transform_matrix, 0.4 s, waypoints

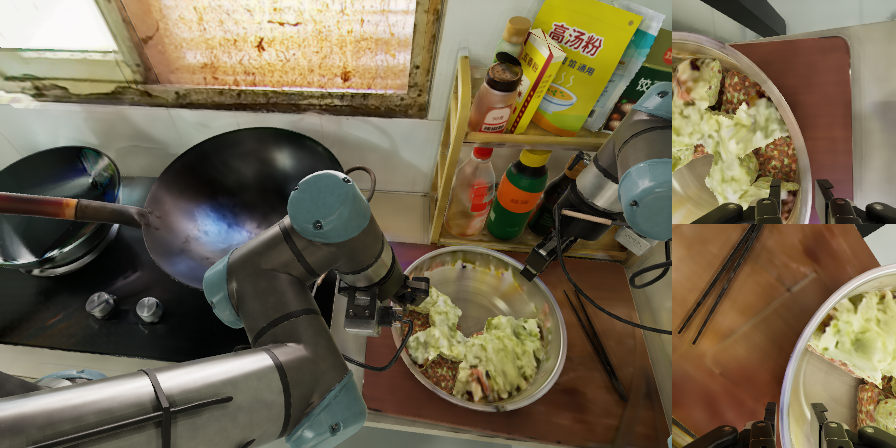R 456 -254 143, -16 21 -96, -69 68 26, 29. L 366 -27 146, 11 -27 -96, 6 96 -27, 29. Camera 86 -6 762, 56 12 -82, 14 -99 -6
right matrix: -0.709 -0.687 -0.160 0.456 -0.704 0.677 0.214 -0.254 -0.039 0.264 -0.964 0.143; gripper: 0.029
left matrix: -0.992 0.056 0.109 0.366 0.025 0.962 -0.273 -0.027 -0.121 -0.268 -0.956 0.146; gripper: 0.029

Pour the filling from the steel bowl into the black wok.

right matrix: -0.709 -0.687 -0.161 0.456 -0.704 0.677 0.214 -0.252 -0.039 0.265 -0.963 0.130; gripper: 0.030
left matrix: -0.992 0.058 0.109 0.368 0.026 0.962 -0.272 -0.030 -0.121 -0.268 -0.956 0.133
